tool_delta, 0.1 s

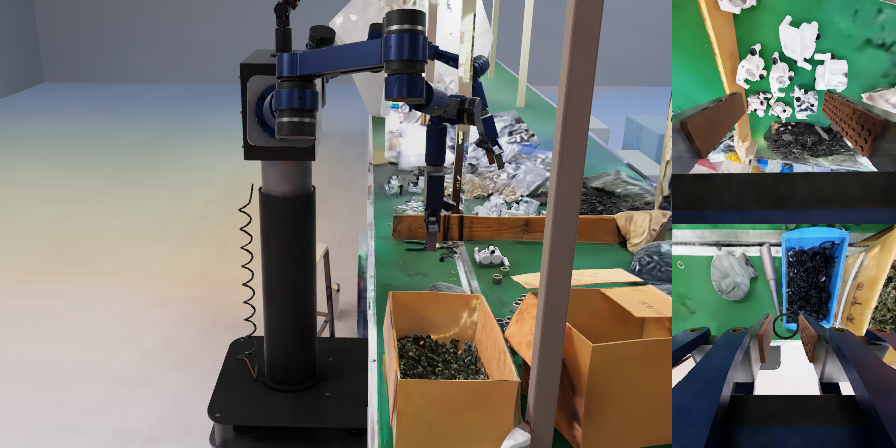R 230 643 1628, 0 100 -1, -4 -1 -100, 27. L 534 644 2321, 32 95 -3, -14 8 99, 74. Base. Camera 860, 0 34 94, 100 0 0

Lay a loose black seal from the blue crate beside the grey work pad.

R506489513500500500496 L500500500500500500502 B500500500
